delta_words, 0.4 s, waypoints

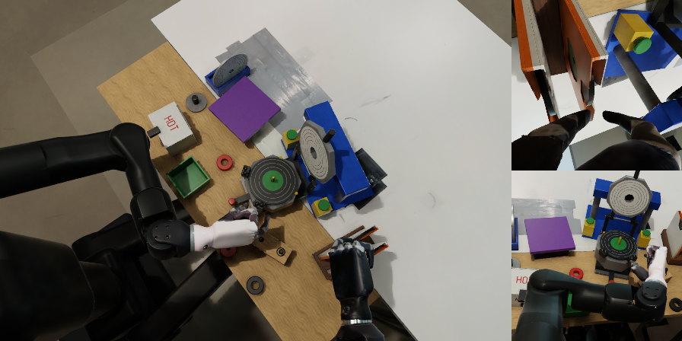R 199 766 53, 32 75 57, -54 -35 77, 11, tips -19 90 179, -20 122 189, -27 87 128, -44 92 126, -64 97 121. L -10 808 130, 41 50 76, 88 0 -47, 46, tips -2 95 165, -4 162 168, 13 111 115, 30 104 112, 46 110 111. Camera 917, -1 96 27, 100 1 0

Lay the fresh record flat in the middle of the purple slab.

R tipaway 0 open 6t500500500i500500500 L left 4 down 6 near 3 tipnear 1 open 4t500501500i500500500
